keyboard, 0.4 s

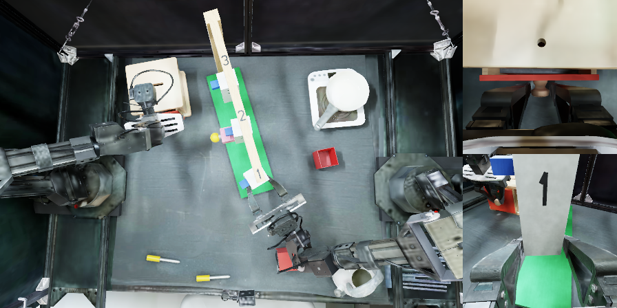R 28 715 9, -51 12 85, 86 -2 51, 44. L -244 788 187, -8 90 42, 99 0 17, 23. Camera 851, -5 99 11, 100 5 0

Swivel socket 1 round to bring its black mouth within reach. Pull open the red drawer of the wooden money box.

R> d2 w1 q10 x11 L> d7 s42 x16
